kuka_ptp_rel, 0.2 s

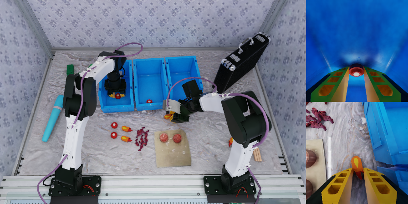R joints 22 106 53 -15 -28 -59, 313 -95 16, 12 56 -82, 99 -8 9, 23. L joints -18 139 116 -71 2 -21, 429 170 17, -9 -1 -100, 7 -100 0, 29. Camera -164 -2 934, 52 0 -86, -1 -100 0

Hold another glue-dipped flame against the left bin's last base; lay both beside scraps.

R: PTP_REL {A1 0.56, A2 -3.62, A3 1.75, A4 -4.97, A5 0.85, A6 1.89}
R: GRIP(0.0)
L: PTP_REL {A1 0.03, A2 -2.59, A3 1.40, A4 -1.35, A5 -0.01, A6 0.03}
L: GRIP(0.0)
